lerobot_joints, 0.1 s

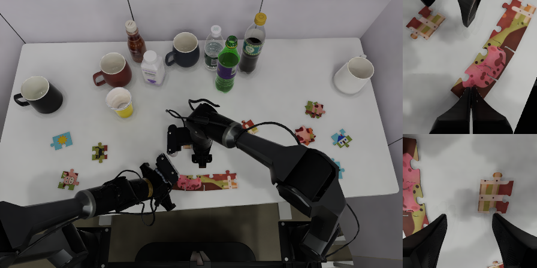R joints 48 113 -82 -2 64 -43, 254 -19 33, -1 0 -100, 100 2 0, 61. L joints -56 81 -26 7 9 -7, 159 67 14, 27 -45 -85, -84 -55 2, 0. Camera -3 -2 848, 35 -3 -94, -2 -100 2
{"right_j1.pos": 47.6, "right_j2.pos": 113.3, "right_j3.pos": -81.9, "right_j4.pos": -2.1, "right_j5.pos": 63.5, "right_j6.pos": -42.7, "right_grip.pos": 61, "left_j1.pos": -55.8, "left_j2.pos": 80.5, "left_j3.pos": -26.2, "left_j4.pos": 6.9, "left_j5.pos": 8.6, "left_j6.pos": -7.4, "left_grip.pos": 0}

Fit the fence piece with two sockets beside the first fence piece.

{"right_j1.pos": 46.8, "right_j2.pos": 116.9, "right_j3.pos": -89.4, "right_j4.pos": -1.9, "right_j5.pos": 67.0, "right_j6.pos": -42.2, "right_grip.pos": 60, "left_j1.pos": -55.7, "left_j2.pos": 80.6, "left_j3.pos": -25.8, "left_j4.pos": 6.6, "left_j5.pos": 9.0, "left_j6.pos": -6.9, "left_grip.pos": 0}
